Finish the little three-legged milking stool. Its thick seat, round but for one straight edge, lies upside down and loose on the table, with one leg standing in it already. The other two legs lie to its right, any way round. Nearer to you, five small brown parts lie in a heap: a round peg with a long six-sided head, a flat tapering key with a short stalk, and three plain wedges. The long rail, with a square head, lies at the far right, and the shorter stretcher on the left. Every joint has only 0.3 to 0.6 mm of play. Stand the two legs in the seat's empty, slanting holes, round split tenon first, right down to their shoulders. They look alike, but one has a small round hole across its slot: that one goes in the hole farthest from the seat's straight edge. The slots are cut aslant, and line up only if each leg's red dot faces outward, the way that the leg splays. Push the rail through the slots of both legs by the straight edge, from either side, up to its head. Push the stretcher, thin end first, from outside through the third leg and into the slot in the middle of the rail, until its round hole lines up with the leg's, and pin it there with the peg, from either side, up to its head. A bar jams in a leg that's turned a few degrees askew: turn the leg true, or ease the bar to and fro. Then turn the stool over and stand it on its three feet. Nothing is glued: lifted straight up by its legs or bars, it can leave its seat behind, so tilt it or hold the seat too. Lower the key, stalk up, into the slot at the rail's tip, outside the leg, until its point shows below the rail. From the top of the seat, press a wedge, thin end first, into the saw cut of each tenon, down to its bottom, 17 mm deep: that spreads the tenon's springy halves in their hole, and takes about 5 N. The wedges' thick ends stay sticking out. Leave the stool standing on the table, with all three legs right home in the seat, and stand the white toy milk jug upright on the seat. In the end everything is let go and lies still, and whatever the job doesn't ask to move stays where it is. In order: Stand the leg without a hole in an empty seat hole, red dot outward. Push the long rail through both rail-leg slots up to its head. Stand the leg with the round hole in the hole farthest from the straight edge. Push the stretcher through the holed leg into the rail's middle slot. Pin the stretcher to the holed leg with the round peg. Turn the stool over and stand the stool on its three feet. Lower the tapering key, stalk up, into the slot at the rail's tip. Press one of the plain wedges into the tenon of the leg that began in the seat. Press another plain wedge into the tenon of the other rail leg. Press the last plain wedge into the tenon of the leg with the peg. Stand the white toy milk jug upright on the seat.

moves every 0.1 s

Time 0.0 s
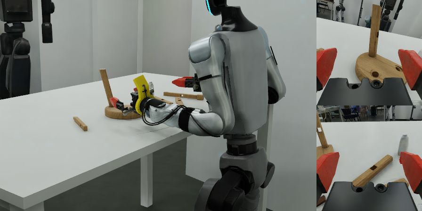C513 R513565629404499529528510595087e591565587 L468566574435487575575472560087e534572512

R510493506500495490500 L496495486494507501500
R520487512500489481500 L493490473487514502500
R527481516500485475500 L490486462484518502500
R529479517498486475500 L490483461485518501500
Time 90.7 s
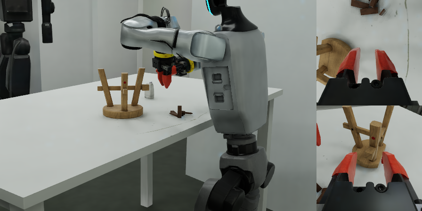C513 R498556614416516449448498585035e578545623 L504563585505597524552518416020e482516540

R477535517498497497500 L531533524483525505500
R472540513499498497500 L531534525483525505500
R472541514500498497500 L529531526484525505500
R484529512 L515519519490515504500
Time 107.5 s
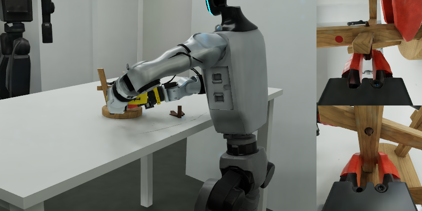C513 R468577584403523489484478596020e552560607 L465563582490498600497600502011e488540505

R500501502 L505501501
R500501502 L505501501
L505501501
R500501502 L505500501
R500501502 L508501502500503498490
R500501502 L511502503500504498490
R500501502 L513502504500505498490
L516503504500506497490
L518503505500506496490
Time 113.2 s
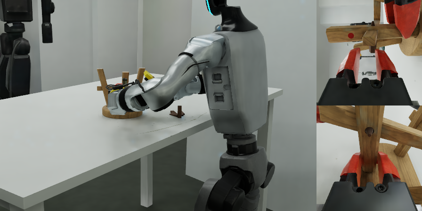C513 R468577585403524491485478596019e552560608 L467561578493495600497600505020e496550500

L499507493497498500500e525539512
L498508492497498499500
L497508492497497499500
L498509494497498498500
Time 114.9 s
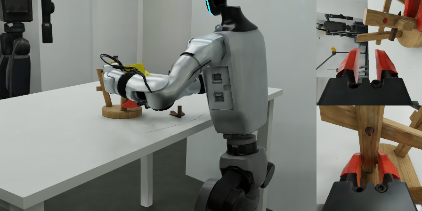C513 R468577585404523486481478595019e552560608 L462548573490521597526595482020e498546496

R495500507500488499490 L506458480488495468500
R495500509500487499490 L517469472488492469500
R496500511499487500490 L524474467488491471500
R496500511499488500490 L529474464489491474500
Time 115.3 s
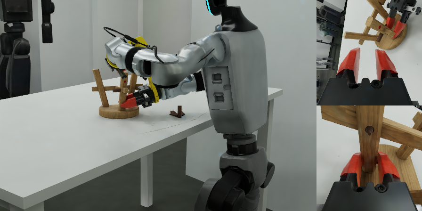C513 R467577586408523468463477590019e551557611 L468542562494542590562573470020e502533488

R496500512499489500490 L528469464489491477500
R496500512500492500490 L518478476493493486500
R496500511500494500490 L508488488497496494500
R497500509 L500495497
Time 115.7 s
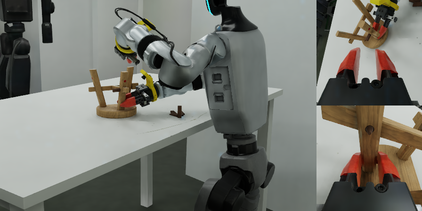C513 R466577587413523457452477585019e549555612 L475536555495550587574560469020e507533485

R497500508 L498499498
R498500508 L498500498
R498500508 L498500498
R498500507 L498501499
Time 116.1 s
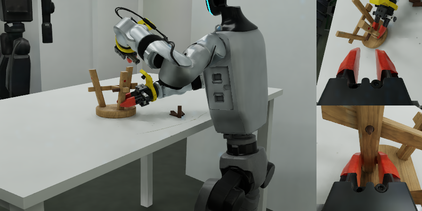C513 R466577587413523456452477584019e548555612 L475535554495550586574560469020e507533485

R498500507
R499499505
R499499503
R500498502
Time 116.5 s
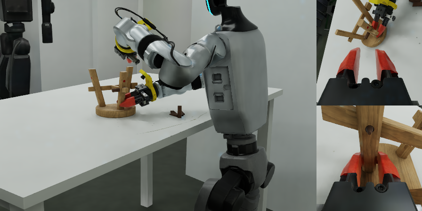C513 R465578589412524458453478585019e548555612 L475535554495550586574560470020e507533485

R500498500
hold
R500499499
R500499499
R500499499
R500499499
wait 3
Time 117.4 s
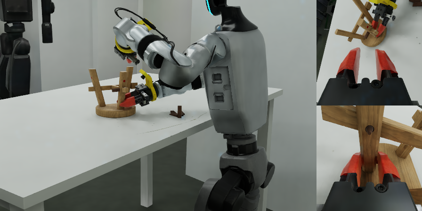C513 R466578589412524458453478586019e548555612 L474536554495550586575559470020e507533485

hold
R500499499500500500514
R500499499500500500508
R500500499500500500506
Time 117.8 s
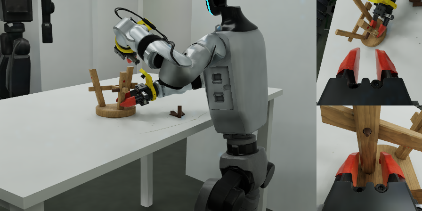C513 R465577589412523458454477586028e548555612 L474536554495550586575559470020e507533485

hold
hold
hold
R500500499497499503500
R500499499495498507500
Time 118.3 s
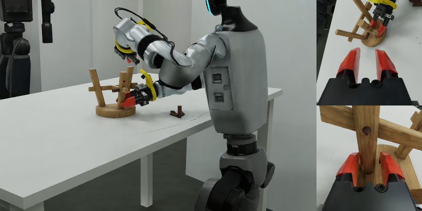C513 R465577589412521458453478586028e548555611 L474536554495550586575559470020e507533485

R500498499493497511500
R500496501493498512500
R500497501493498512500
R501497502494498512500
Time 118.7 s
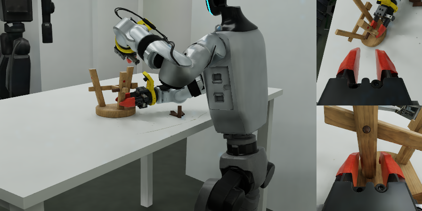C513 R465576588411505454454480586028e546558607 L474536554495550586575559470020e507533485

R501499501496498508472
R501499504499500504472
R501500502500500501480
R500500500500500500481
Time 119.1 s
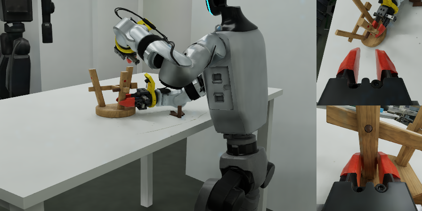C513 R465576588412499453454480586020e544558604 L474536554495550586575559470020e507533485

R500500500500500500481
hold
hold
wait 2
R501499498505500501490
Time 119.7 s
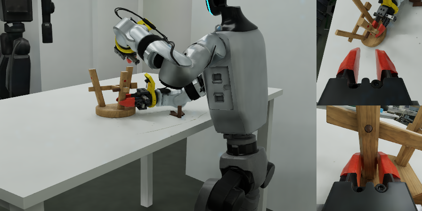C513 R465576589412499453454480586020e544558604 L474536554495550586575559470020e507533485

R502498496510500502490
R503498491516499506490
R504497486518498509490
R506497484523498513490
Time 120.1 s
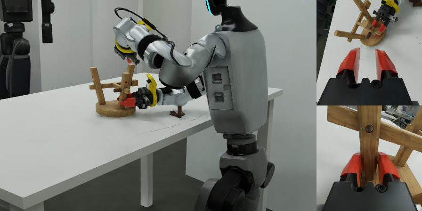C513 R466575588411501454457462582019e546558606 L474536554495550586575559470020e507533485

R507497483527498514490
R507498484530498516490
R506498485531498517490
R503494488531498517490
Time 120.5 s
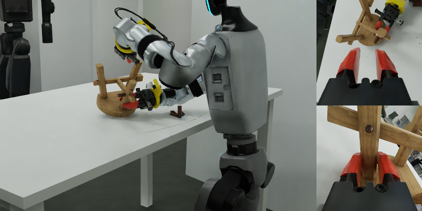C513 R468576584412502453465430562019e547557609 L474536554495550586575559470020e507533485

R501491492532499518490
R499487496532499519490
R498483496531498520490
R496482498531498520490
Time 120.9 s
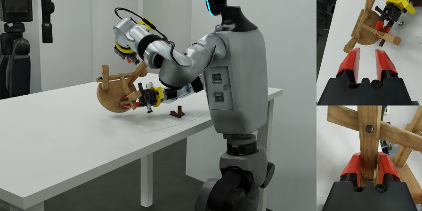C513 R469574583412505452479407530019e548554612 L474536554495550586575559470020e507533485

R495482501531499520490
R494482503531500520490
R494482504530500520490
R493482506530499521490
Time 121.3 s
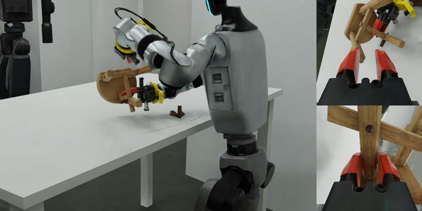C513 R468571584412505452498400493019e547551615 L474536554495550586575559470020e507533485

R492481506531499521490
R492481508531499521490
R492482509531500521490
R492481508531500521490
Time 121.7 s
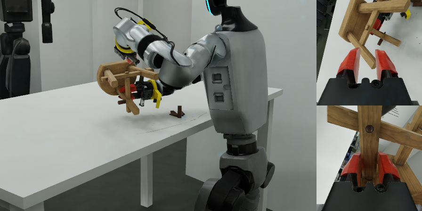C513 R466568587413505452517411459019e546548617 L474536554495550586575559470020e507533485

R492481508531500521490
R492479509531499522490
R492479509532499522490
R492480509532500522490
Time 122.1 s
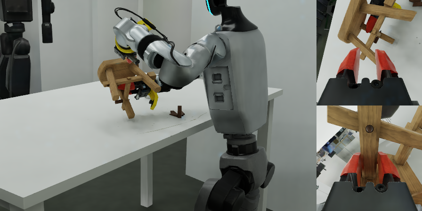C513 R464565589413506451535437431019e545545618 L474536554495550586575559470020e507533485

R492480509532500522490
R492481508531500522490
R493482509532500522490
R494486508531501521490
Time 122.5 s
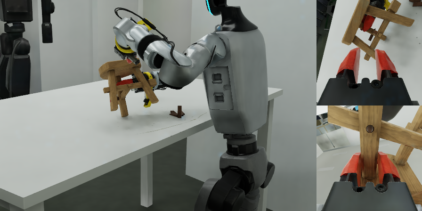C513 R462562591413505451546474415019e543543618 L474536554495550586575559470020e507533485

R495489507530501520490
R495492506527501518490
R496494505524501516490
R497495504518501513490
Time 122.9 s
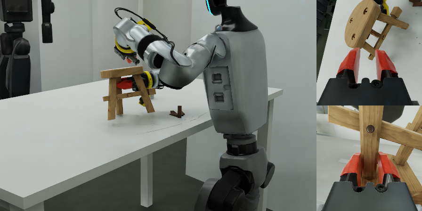C513 R462562592413505451550509414019e541542617 L474536554495550586575559470020e507533485

R497496504514501511490e491492497
R497495503508501508490e492492498
R498495504503501505490
R498493504500502504490
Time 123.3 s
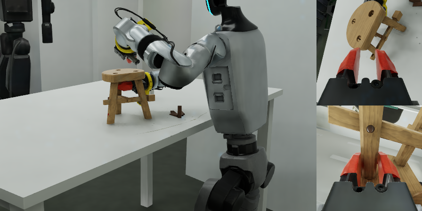C513 R462562592413504450549520415019e540541617 L474536554495550586575559470020e507533485

R497493503500501503490
R497493503
R497493503
R498493502
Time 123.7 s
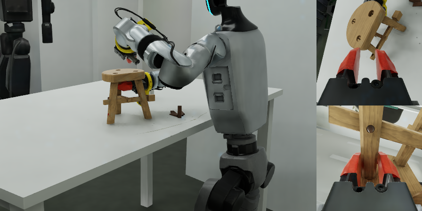C513 R462562592413504451549520415019e539541617 L474536554495550586575559470020e507533485

R498493502
R498494501
R499495501
R500496500
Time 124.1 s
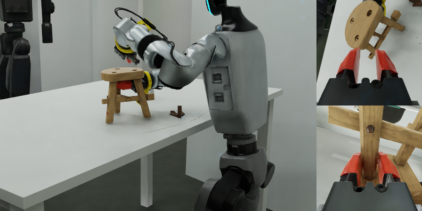C513 R461561593413503452548521415019e539541617 L474536554495550586575559470020e507533485

R500497499
hold
hold
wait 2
R500504500
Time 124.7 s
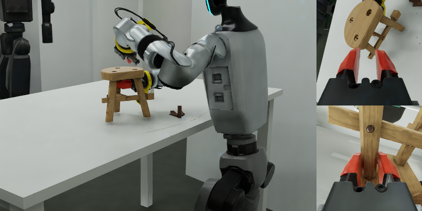C513 R461561593413502451548521415019e539541617 L474536554495550586575559470020e507533485

R499506499501500499490
R499507500
R500510499
R500512499501500498490
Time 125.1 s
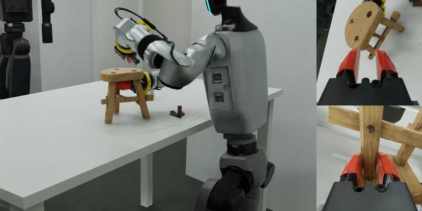C513 R461562592413502452548522415019e539541616 L474536554495550586574559470020e507533485

R501511499e494497496
R501512499e493497496
R502515501500501497490
R502515502500501497490
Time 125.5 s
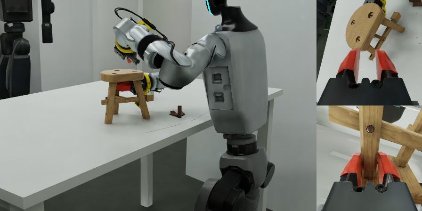C513 R460563592413501451548522415019e537541614 L474536554495550586574559470020e507533485

R502516502501500496490
R502519502501500496490
R500500500500500500490
R500500500500500500490
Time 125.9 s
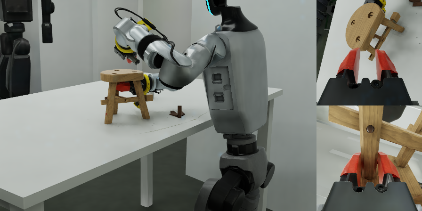C513 R460562592413499451547523415019e536542613 L474536554495550586574559470020e507533485

R501502499
R501504499
R501504499
R501504500
R501504500
R501506500
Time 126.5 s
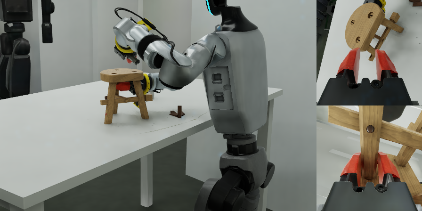C513 R460562591413499451548523415019e536542613 L474536554495550586574559470020e507533485

R501507500
R501507500
R500507500
R500507501
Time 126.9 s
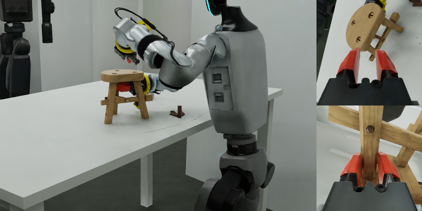C513 R460563591413498450548524416019e536543613 L474536554495550586574559470020e507533485

R500507501
R501507501
R501507501
R501507501
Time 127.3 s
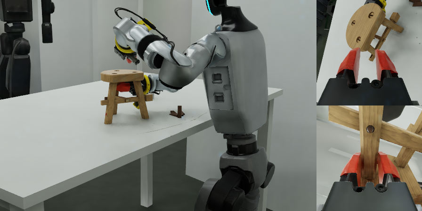C513 R460563591413497450548524416019e536543612 L474536554495550586574559470020e507533485

R501507501
R501506501
R501506501
R501506501
R501506501
R501505501
R500504501
R501504500500500499514
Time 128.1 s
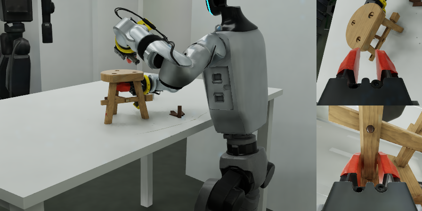C513 R460563591413497450548524415020e536543612 L474536554495550586574559470020e507533485

R501504500500500499512
R501504499500500499510
R499492498500499503500
R507492503500499503500 L500492500500500500507
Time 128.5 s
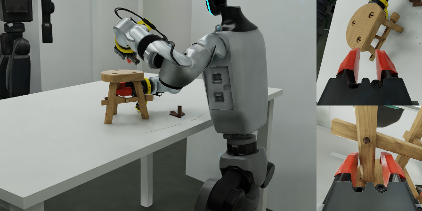C513 R461566592413501451548522415030e537543613 L474536554495550586574559470021e507532485

R515492507500499503500 L500485500500500500506
R523491510500499504500 L500486500
R526490508500498504500 L500492499
R529489509499498504500e513484517 L501497499
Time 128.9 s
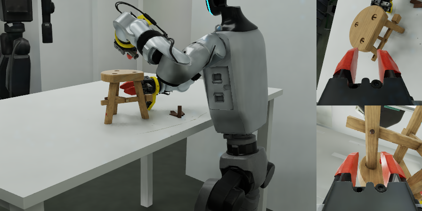C513 R469567598412503452547523415030e543540619 L474532554495551586574559469026e506531485

R531488510499497504500e513483515 L501498500
R526491505493500494500
R520494503488504484500
R516498495485505476490
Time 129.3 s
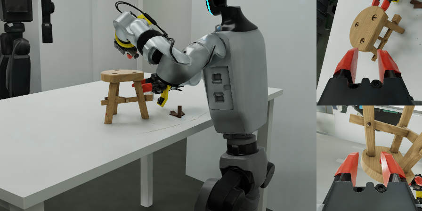C513 R478566602412511454547511412028e548532625 L474532554495550586575559470026e506531485

R516502493483505474490
R516502494483505473494
R515502495483506473500
R515501494484507474500
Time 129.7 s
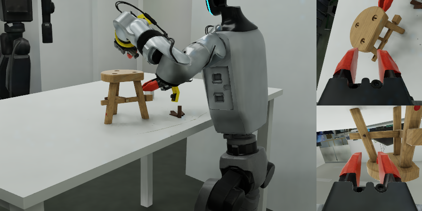C513 R484568602415533458537480409021e552522628 L474532554495550586575559470026e506531485

R515502494484508474500
R516502495485509475500
R515502496486511475500
R515502497487513475500
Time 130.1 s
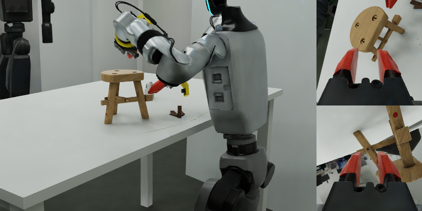C513 R491570602425553462515457411021e555514628 L474532554495550586575559470026e506531485

R515502497488514475500
R515502498489516476500
R514502498489518476500
R514502498490519477500
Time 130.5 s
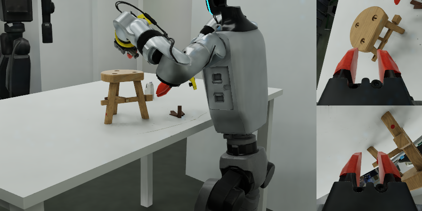C513 R498573602438571468482447417021e556509627 L474532554495550586575559470026e506531485

R513501498491520478500
R513501498493521479500
R512500499494522479500
R512500500495523480500e501499500
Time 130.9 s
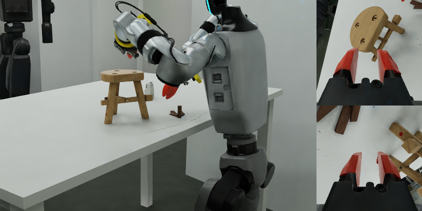C513 R504575601454585475448451430021e556507626 L474532554495550586575559470026e506531485

R512501500496524480500e500500500
R511501500498525482500
R511501500500526482500
R511501501502527483500
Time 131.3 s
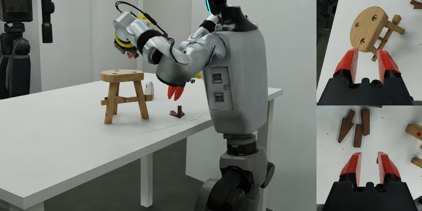C513 R510576601470594484420466451021e555507626 L474532554495550586575559470026e506531485

R512501502503528483500
R513502503504528483500
R514502504504529483500
R514502504504529482500
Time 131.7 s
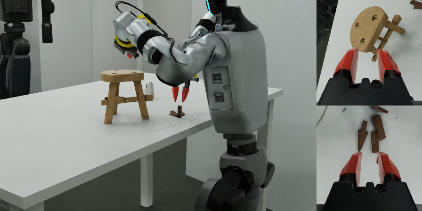C513 R516578601489599493403488478021e550506624 L474532554495550586575559470026e506531485

R514501504504529482500
R507499503504519489500
R500498504503510496500
R497497503502503501500e501503501
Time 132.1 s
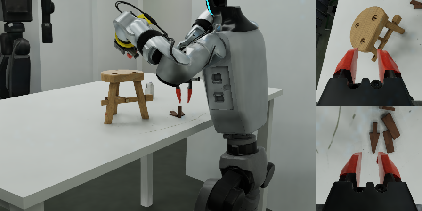C513 R520579601502600496400502498021e547507623 L474532554495550586575559470026e506531485

R496497503
R495497503502501502500
R494497503503500502500
R496497502
